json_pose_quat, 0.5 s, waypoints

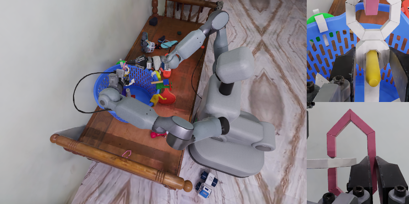R 605 37 493, 84 51 19, 8 -45 89, 6. L 605 79 431, 17 -87 -46, -98 -18 -2, 27. Camera 241 638 1180, 16 -49 -86, -95 -31 0
{"right": {"position": [0.605, 0.037, 0.493], "rotation": [0.222, 0.427, 0.474, 0.737], "gripper": 0.006}, "left": {"position": [0.605, 0.079, 0.431], "rotation": [0.325, 0.652, -0.552, 0.405], "gripper": 0.027}}

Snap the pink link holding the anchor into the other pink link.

{"right": {"position": [0.604, 0.038, 0.494], "rotation": [0.222, 0.426, 0.473, 0.739], "gripper": 0.000}, "left": {"position": [0.609, 0.070, 0.428], "rotation": [0.343, 0.637, -0.540, 0.430], "gripper": 0.000}}
